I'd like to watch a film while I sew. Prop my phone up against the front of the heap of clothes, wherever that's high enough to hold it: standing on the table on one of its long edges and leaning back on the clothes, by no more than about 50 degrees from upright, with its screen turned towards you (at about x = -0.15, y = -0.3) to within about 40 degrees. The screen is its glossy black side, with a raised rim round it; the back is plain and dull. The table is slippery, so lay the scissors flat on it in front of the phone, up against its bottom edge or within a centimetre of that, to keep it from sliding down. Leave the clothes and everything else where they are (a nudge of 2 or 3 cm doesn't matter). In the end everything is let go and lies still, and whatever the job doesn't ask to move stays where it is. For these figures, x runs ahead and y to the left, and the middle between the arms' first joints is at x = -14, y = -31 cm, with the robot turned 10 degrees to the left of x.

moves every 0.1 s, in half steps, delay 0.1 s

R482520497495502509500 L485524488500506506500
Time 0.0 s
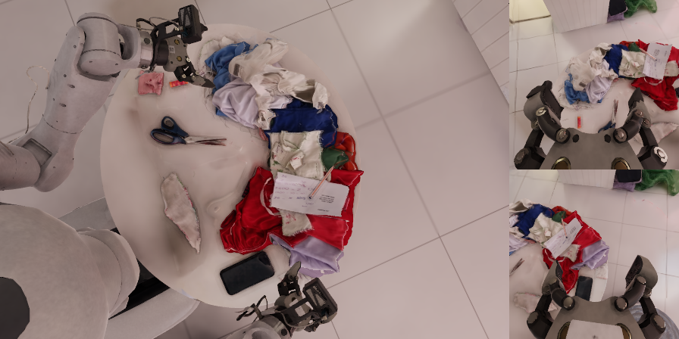C582 R540708210565560547557502418121e435700146 L479697341582555515517501401121e380696278

R466540495489504518500 L469548475502514515500
R459546499488504522500 L462558473503516519500
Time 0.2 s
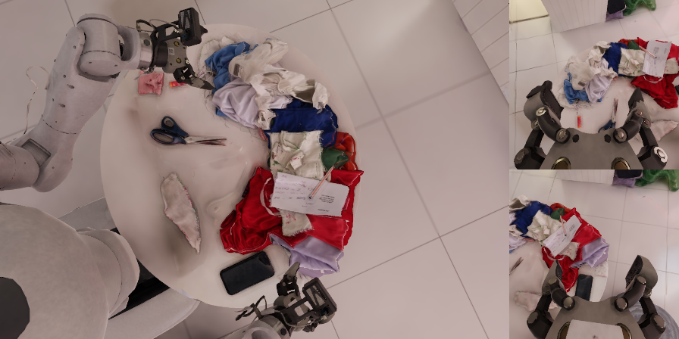C582 R537712209562566543555502417121e435700146 L477701338580559512512502401121e378696278

R459546499488502522500 L464558472501516519500e439486521
R457546499488502522500 L463562469501516519500e431482525
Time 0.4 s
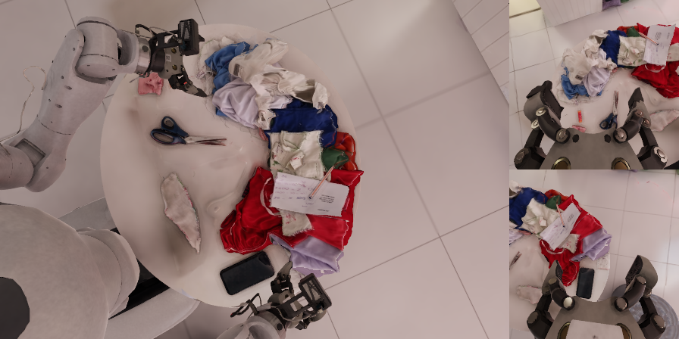C582 R533716208557572539554503416121e434700147 L473706336577563508507504400121e372695280

R459546497489504520500 L460564471503516519500
R459548499488504522500 L461562469502516517495
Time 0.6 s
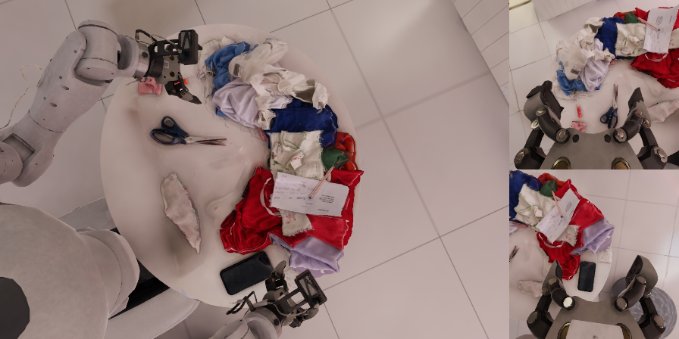C582 R529720208552578535553503415121e434700147 L469713333573568504501505400121e367693281

R455550498487504524500e508500494 L462562471501516519495e449480520
R459546499488502522500e510500492 L462560471501516519500e447476529
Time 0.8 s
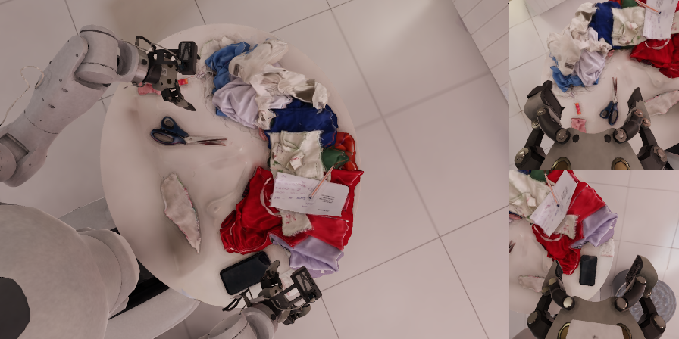C582 R524726208546583531551504414121e434700147 L466718330569572501495506400117e363692283

R462546496487502519494 L460560471503518519500
R462548496486504521494 L459564468501518519500
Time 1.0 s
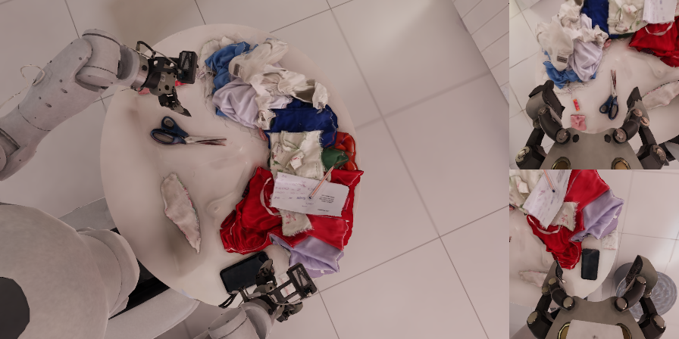C582 R520730207540588526550503413120e435700147 L462724327564577498489506401116e359690285

R459546499488504522500 L462560471502516517500
R461544500489504520500 L462560471502514517500e461474529
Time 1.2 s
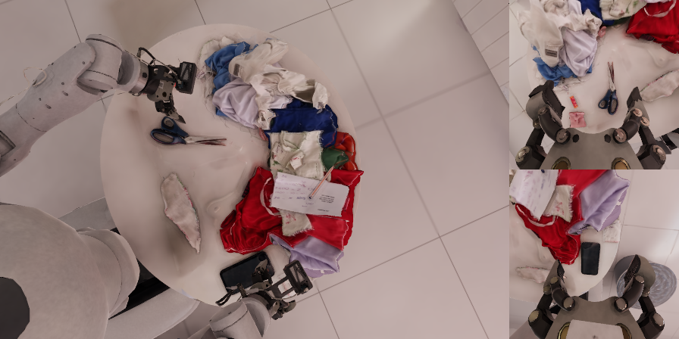C582 R515735208533592523547506412116e439699143 L459730325559580495483506402116e356688286

R465548484483500518500 L461560469501516519500e461468539
R470546480481498518500 L456562470503518521500
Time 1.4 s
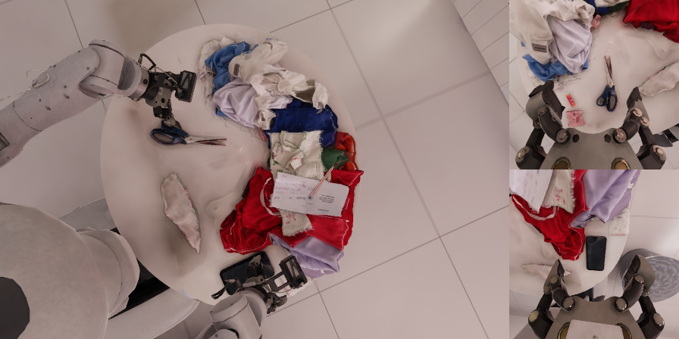C582 R511740207526595519545505411116e449696135 L455735322554584492477506403116e353686288

R469544483483500518500e592456458 L461560469501516519494
R471544486483500518500 L463560469502516517494e480478528
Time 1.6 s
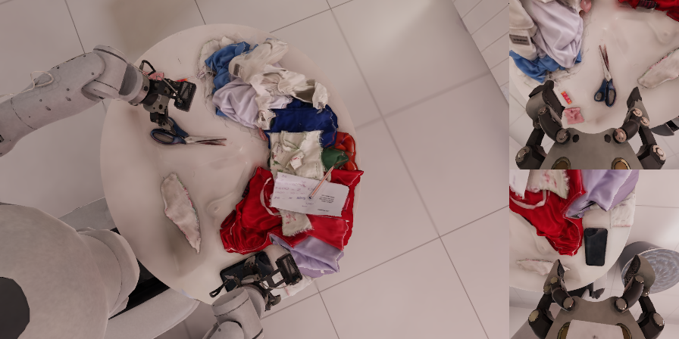C582 R506744206518597514545504411116e458692130 L451741319548587490471505404115e351684291

R472542488485502517500 L464556472502516517500e480472536
R485526494491502510500 L472538482501510513500
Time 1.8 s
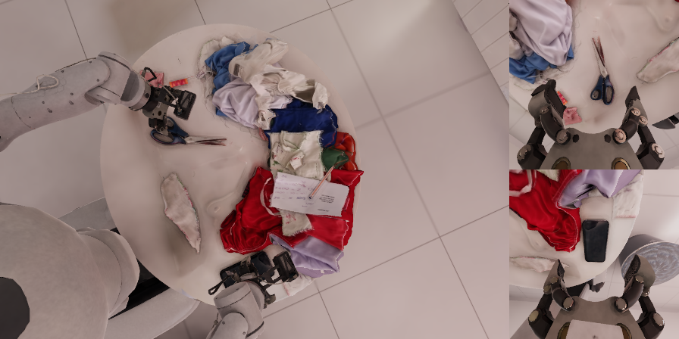C582 R503749205512599509544502410116e463689129 L448746316543590488466504406111e349682293

R485520494494500509500 L479528484500508508500
R483520495494502509500 L481528487502508509500e493484525
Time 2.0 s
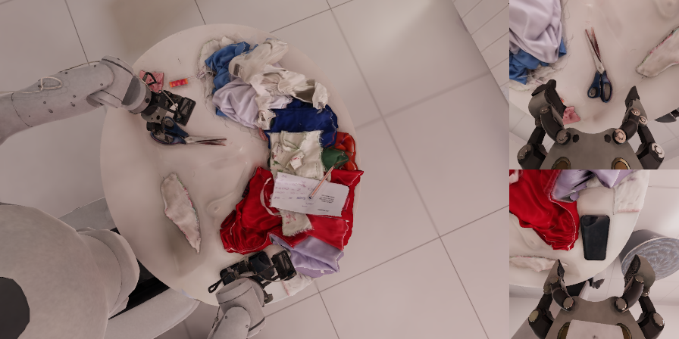C582 R502751205509599507544502410116e466688129 L446749315540591487464503407111e349681295

R483522495494502509495 L481530487502508509500e494480531
R486518496494500507500 L482524489500506508500
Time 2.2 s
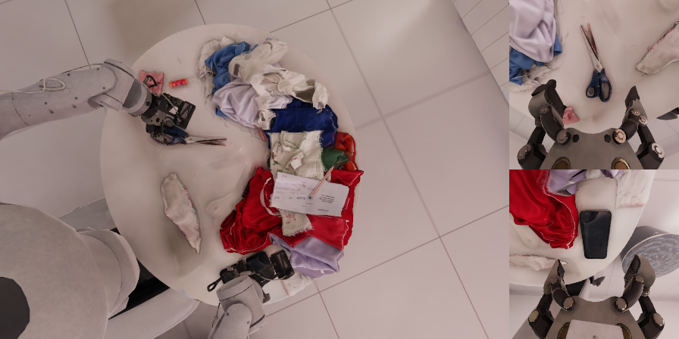C582 R500753205506600504543501410114e467688129 L445751314537592487461503408111e348679297

R490514499496500507500 L484520490500504506500
R492510500497500505500 L488516493501504504500
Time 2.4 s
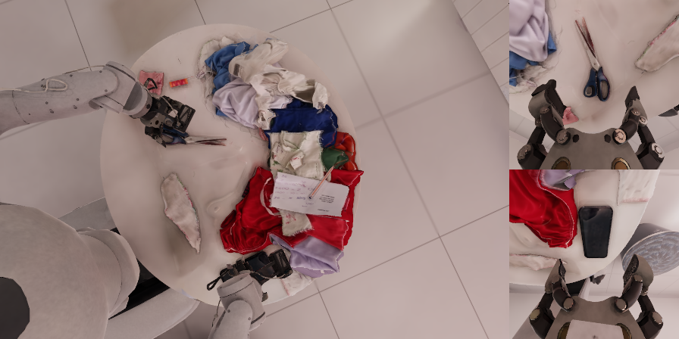C582 R499754204504600503543501410111e468688130 L443753313535593487459502409111e348679298

R494508498497502503500 L489514493501504504500e498486522
R492510498497502505500e518490501 L489514493499504504500e499484527
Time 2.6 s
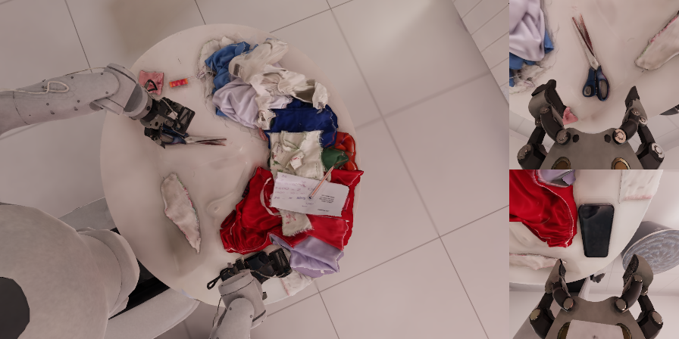C582 R498755204503600502542501409111e469687130 L443754312534593486459502409111e348678300

R492510498497500505500e521488499 L489514495501504504500
R497508495497500503500 L493512496501504504500
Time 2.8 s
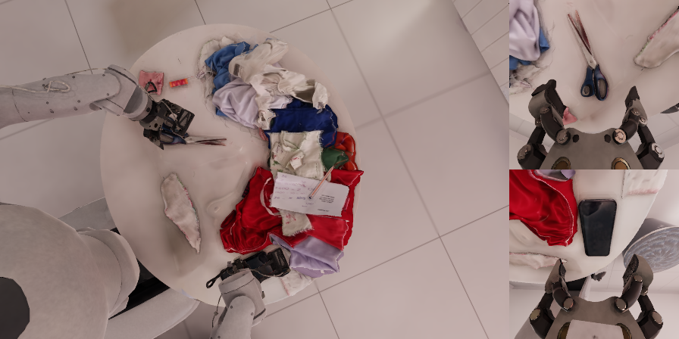C582 R497756204500600501542501409111e471686130 L441756311532594486457501410111e348677301

R499504498 L497508497
hold
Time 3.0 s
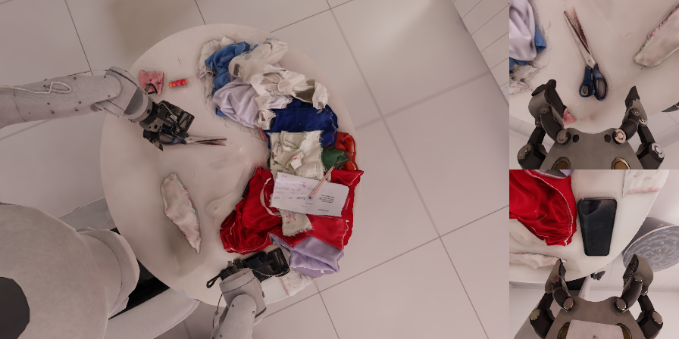C582 R496757204499600500542501409111e471686130 L441757311531594486456501410111e348677301

hold
hold
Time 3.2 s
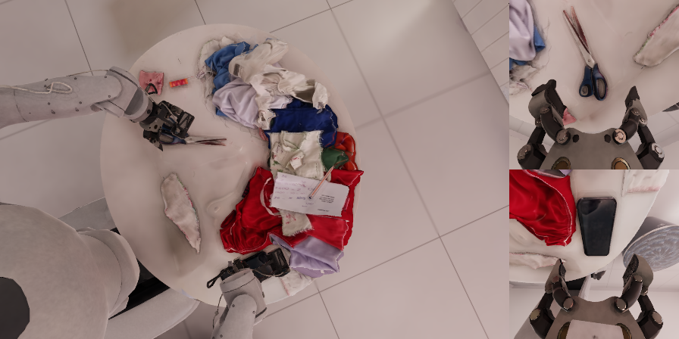C582 R497757204499600500542501409111e471686130 L441757311531594486456501410111e348677301

hold
R497530497 L513528499500500500478
R494560492 L526554497500498500478
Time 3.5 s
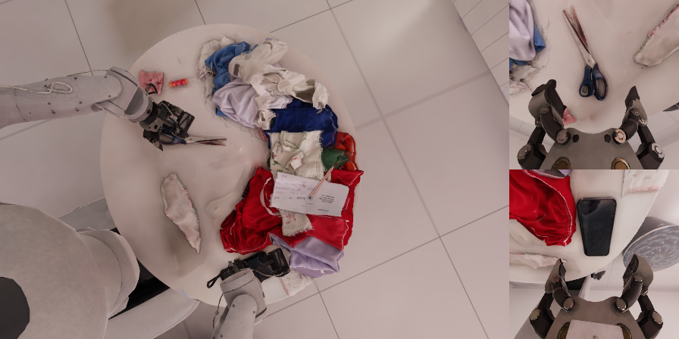C582 R497758204500600501542501409111e470687131 L442759312531594486456501410104e349678301

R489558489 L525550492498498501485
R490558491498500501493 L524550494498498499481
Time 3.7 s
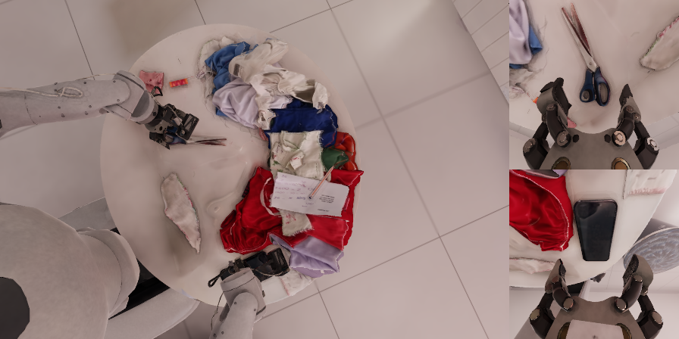C582 R496765203500600500542500409111e469688131 L444764311530594486457500410089e353680300

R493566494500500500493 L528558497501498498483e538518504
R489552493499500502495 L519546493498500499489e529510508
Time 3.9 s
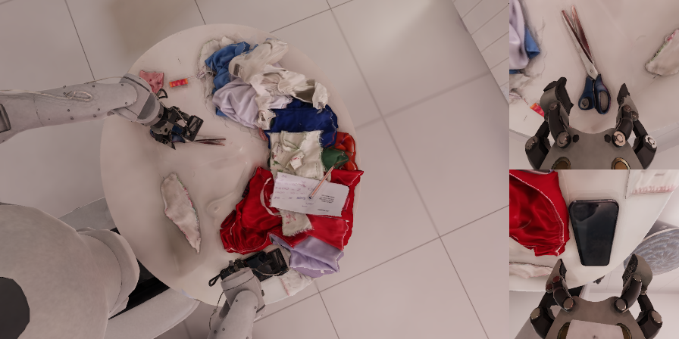C582 R497771203501600500542500409106e467689132 L447770311531594486457501410075e356682300

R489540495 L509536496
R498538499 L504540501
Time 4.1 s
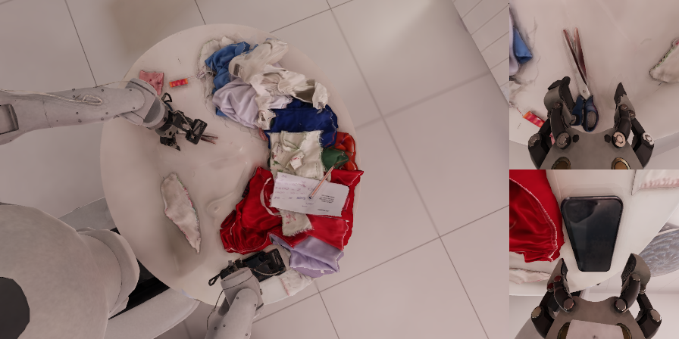C582 R496775202500600500542500409105e465691133 L448773311531594486457501410073e358683301

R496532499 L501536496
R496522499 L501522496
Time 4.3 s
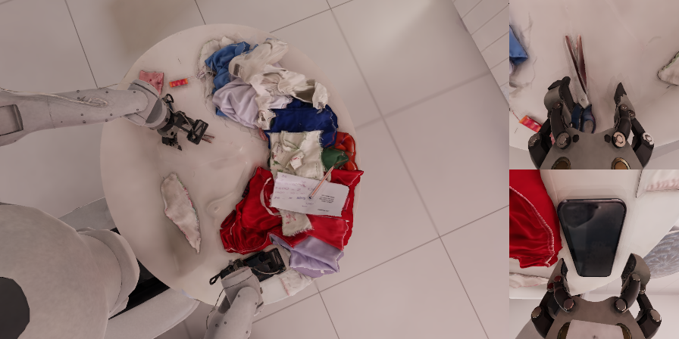C582 R496778202500600500542500409105e464691134 L447778310531594486457501410073e359684301

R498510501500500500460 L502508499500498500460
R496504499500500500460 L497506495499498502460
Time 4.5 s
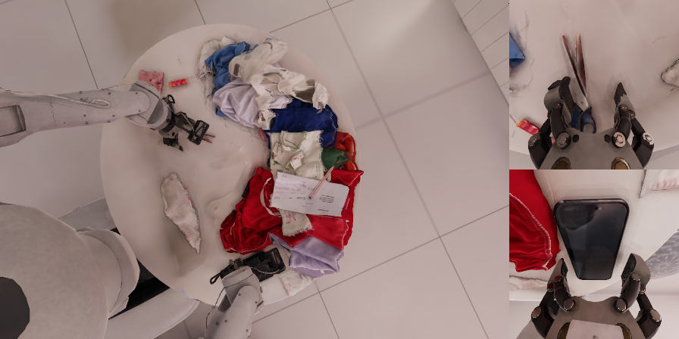C582 R496780202500600500542500409093e464692135 L449777312532594487457502410062e360684301

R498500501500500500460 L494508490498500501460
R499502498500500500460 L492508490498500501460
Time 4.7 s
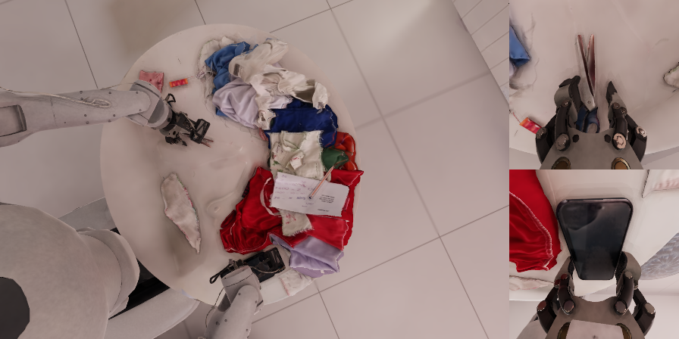C582 R496779202500600500542500409081e464692135 L449777312532594487457502410031e360684301

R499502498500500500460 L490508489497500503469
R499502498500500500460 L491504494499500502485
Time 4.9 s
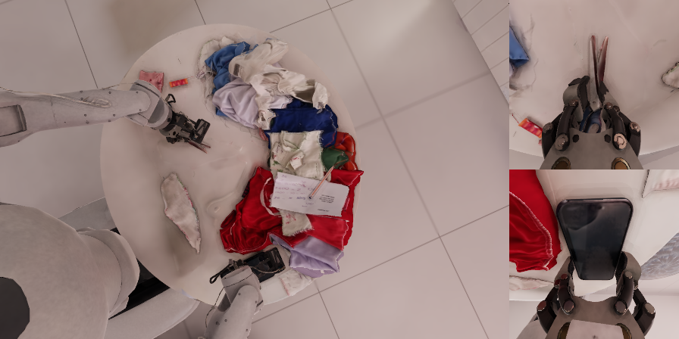C582 R496779202500600500542500409081e464692135 L449777311532594486457501410000e360684301

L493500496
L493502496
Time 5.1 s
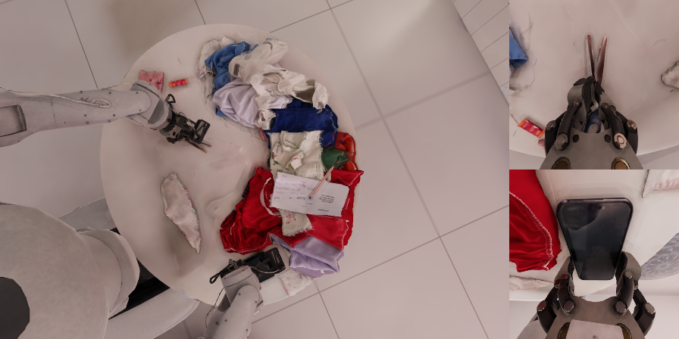C582 R496779202500600500542500409081e464692135 L449777311532594486457501410000e360684301

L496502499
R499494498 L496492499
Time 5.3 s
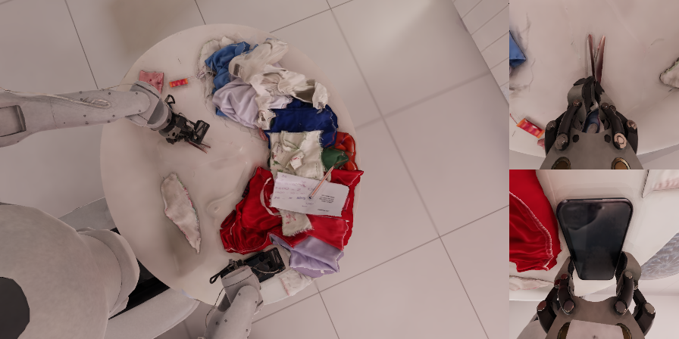C582 R496779202500600500542500409081e464692135 L448777311532594486457501410000e360684300

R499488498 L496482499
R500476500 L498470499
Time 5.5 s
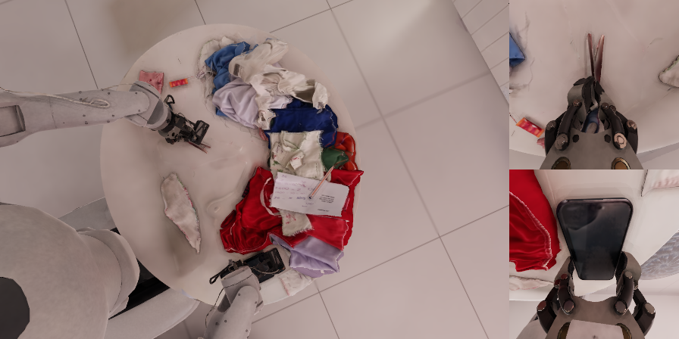C582 R495779202500600500542500409081e464692134 L448776310531594486457500410000e359684301

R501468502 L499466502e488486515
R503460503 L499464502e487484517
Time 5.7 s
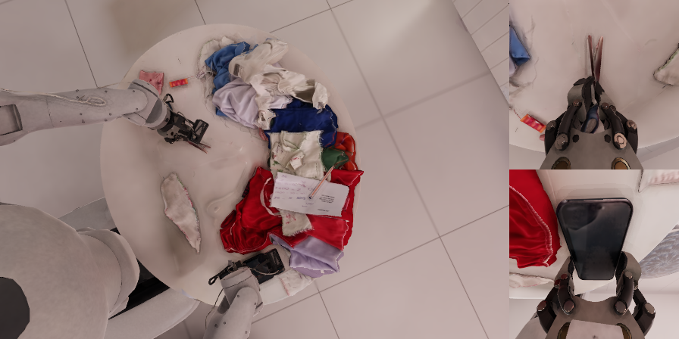C582 R495776201499600500542500409081e464691133 L448772310531594486458500409000e358682302

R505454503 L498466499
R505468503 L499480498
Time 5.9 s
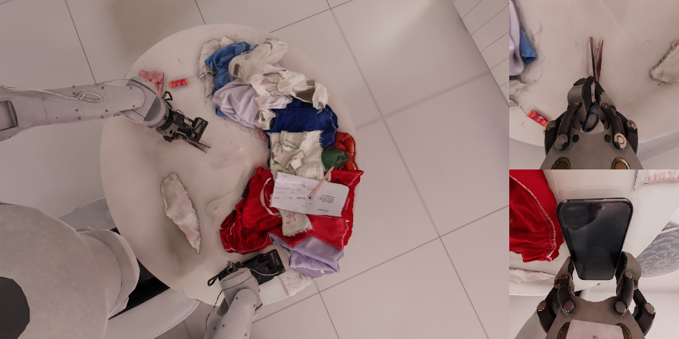C582 R495772201499600500542500409081e465690132 L448769310531594486457500410000e357681303

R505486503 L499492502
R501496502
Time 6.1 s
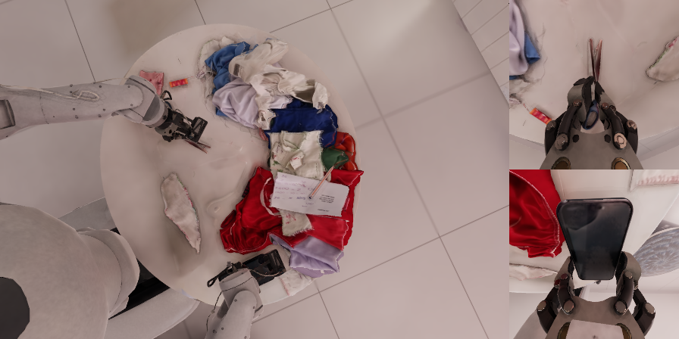C582 R495771201500600500542500409081e466689131 L448768310531594486457501410000e357681303

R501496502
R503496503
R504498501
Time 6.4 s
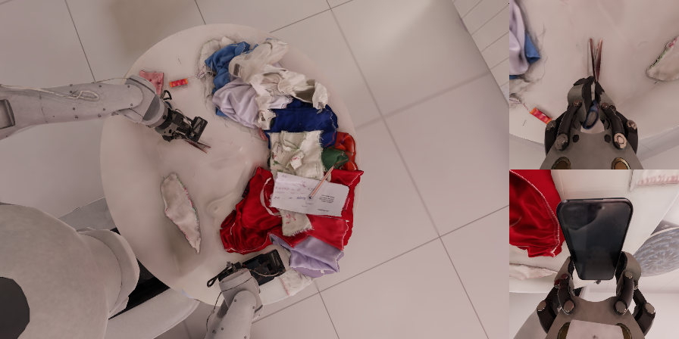C582 R495770202500600500542500409081e466689131 L448768311531594486457501410000e357681303

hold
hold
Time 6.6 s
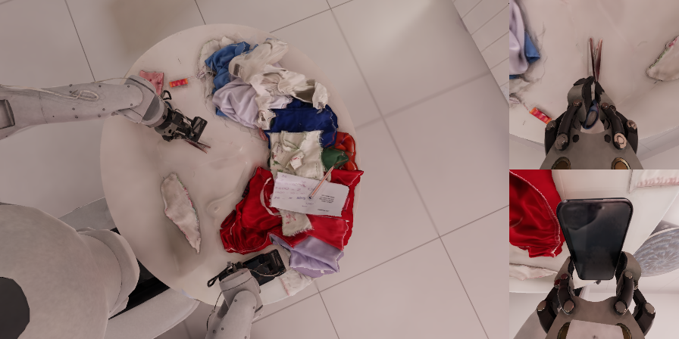C582 R495770202500600500542500409081e466689131 L448768311531594486457501410000e356680304

hold
L481500516501506504523
L464502534504514507523
L455504546506516508540
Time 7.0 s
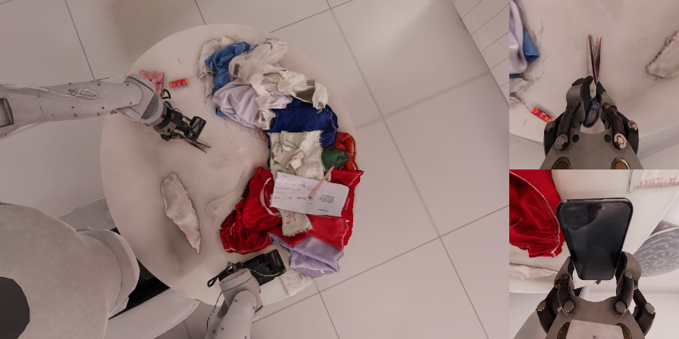C582 R495770202500600500542500409081e466689131 L445768313528595486453501412019e356679305

L453504545506514508526
L451504545506514510538e493460542
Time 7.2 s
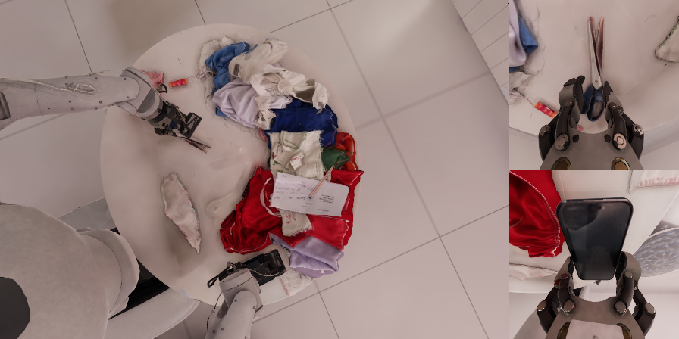C582 R495770202500600500542500409081e466689131 L440768318525596486448501414042e355676309

L453504545506514510526e496456547
L456504540506514510538
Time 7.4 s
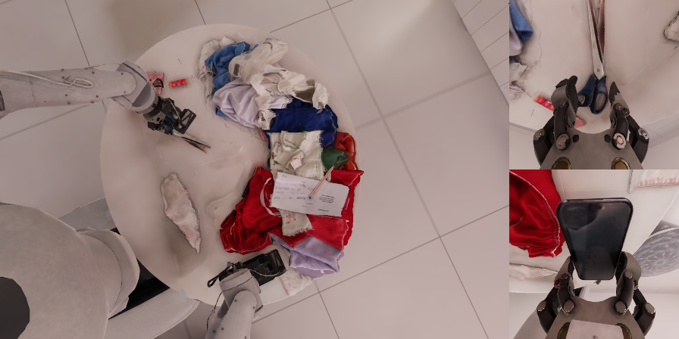C582 R495770202500600500542500409081e466689131 L435768322521597487444501417065e354672312

L464502534504512507526
L472502526503510505515
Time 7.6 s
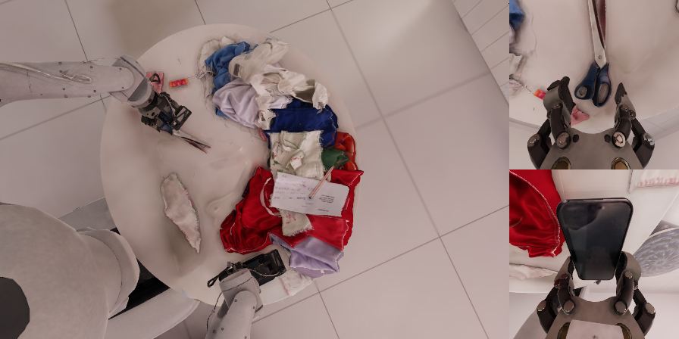C582 R495770202500600500542500409081e466689131 L432768326518597488441501420088e354670315

L483504516501506502500e503472526
L483504510501504502523e505470528
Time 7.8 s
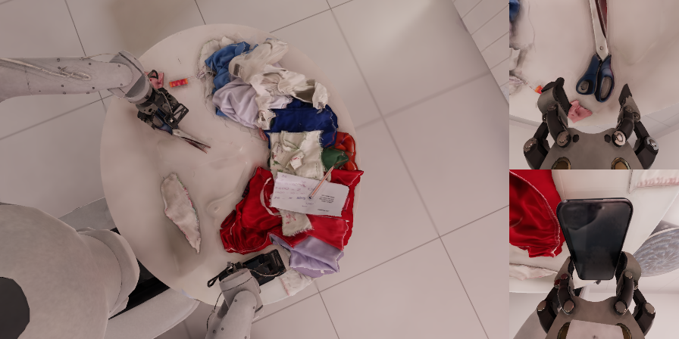C582 R495770202500600500542500409081e466689131 L430769327518598488439501421090e354667317

L484502514503506505523
L486500513501506504516
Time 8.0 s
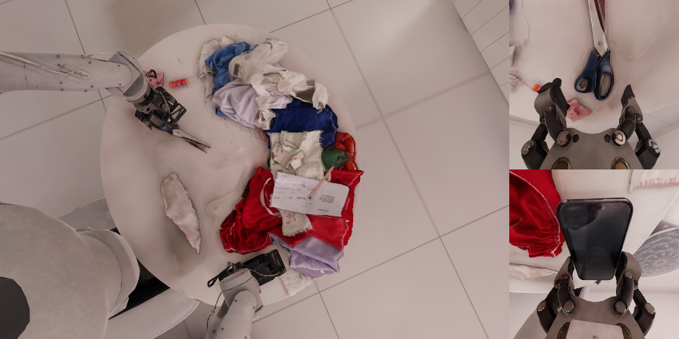C582 R495770202500600500542500409081e466689131 L428769329516598488438501422110e354665319

L489500511
L489502511502504501500e506478518
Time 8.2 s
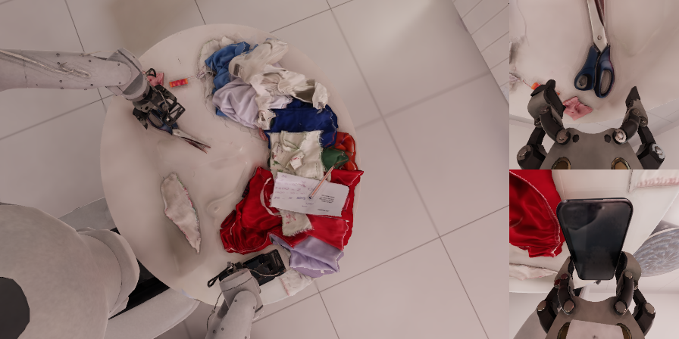C582 R495770202500600500542500409081e466689131 L427769330515598488436500423113e354664320

L489502511e507476520
L487502511501504504500
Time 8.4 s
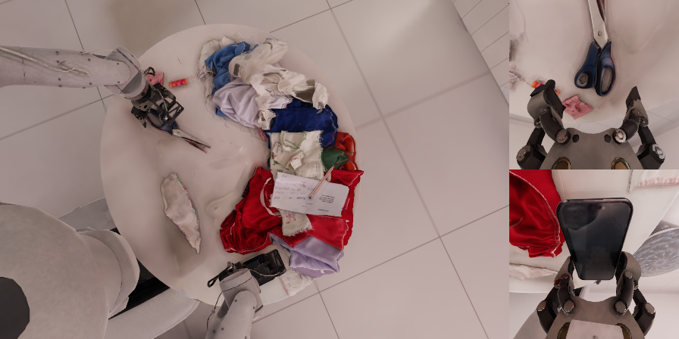C582 R495770202500600500542500409081e466689131 L426769330515598489435501424113e354662321

L491502510
L497500505
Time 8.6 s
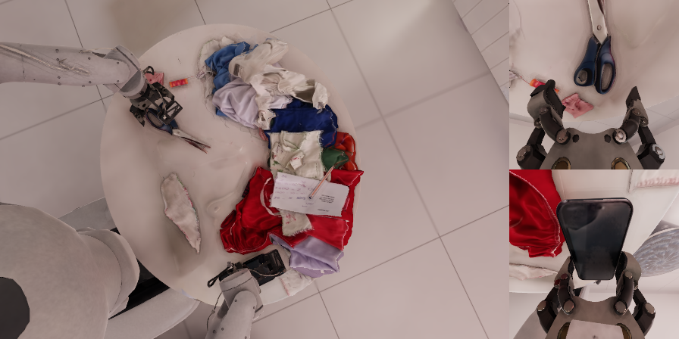C582 R495770202500600500542500409081e466689131 L425769331513598489435500424113e355661322

L499500502
hold
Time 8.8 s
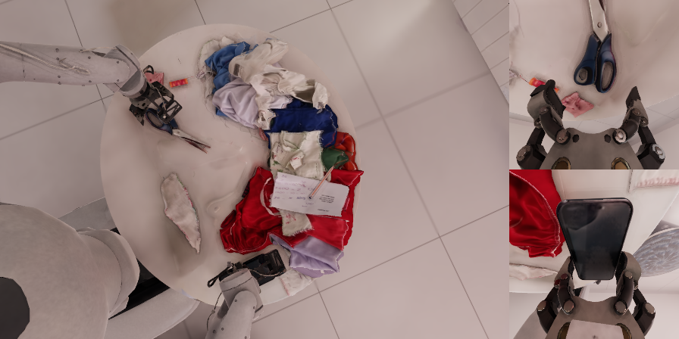C582 R495770202500600500542500409081e466689131 L425769332513598489435500424113e355661322

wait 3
L500516500508502508500
L500530500518502519500
